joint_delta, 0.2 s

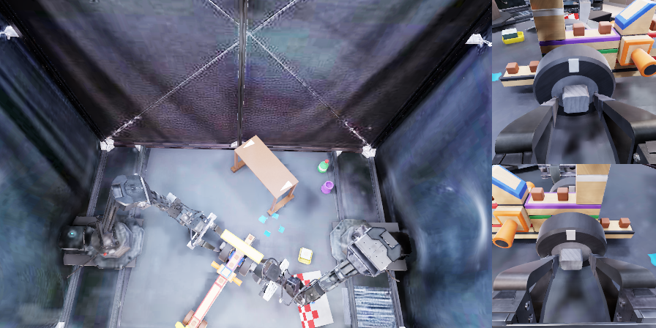R joints 38 18 39 93 -55 -39, -92 -66 53, 47 73 -50, 84 -55 0, 37. L joints 25 27 51 61 -72 -11, -14 59 46, -54 -81 -21, -83 55 -1, 37. Camera -228 6 1245, 42 -3 -91, 1 -100 3

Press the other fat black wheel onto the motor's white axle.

R506496504501501501502 L500500500500500500501
